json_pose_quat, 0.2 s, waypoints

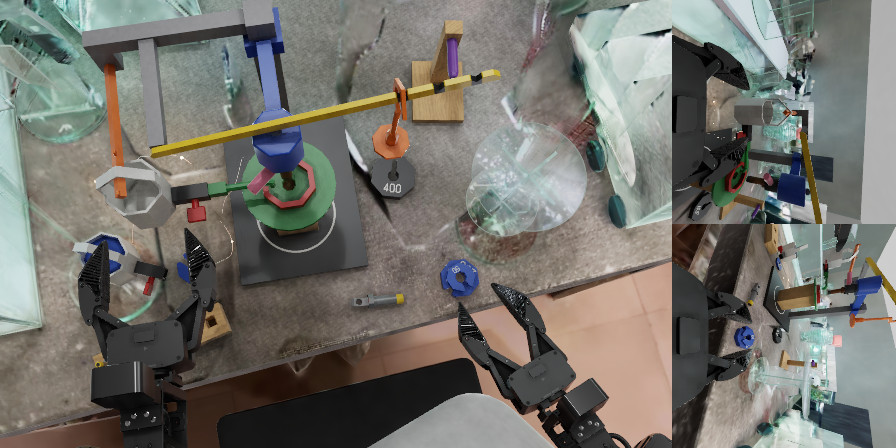R 259 -204 52, 92 27 -28, 28 -96 0, 50. L 408 192 241, 99 -7 -14, -7 -100 0, 88. Camera 200 16 977, 22 -5 -97, -23 -97 0
{"right": {"position": [0.259, -0.204, 0.052], "rotation": [0.085, -0.792, -0.111, -0.594], "gripper": 0.050}, "left": {"position": [0.408, 0.192, 0.241], "rotation": [0.023, 0.754, -0.028, 0.656], "gripper": 0.088}}

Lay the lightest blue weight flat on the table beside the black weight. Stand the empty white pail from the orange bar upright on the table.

{"right": {"position": [0.287, -0.195, 0.027], "rotation": [0.083, -0.795, -0.111, -0.591]}, "left": {"position": [0.454, 0.191, 0.236], "rotation": [0.022, 0.753, -0.028, 0.657]}}
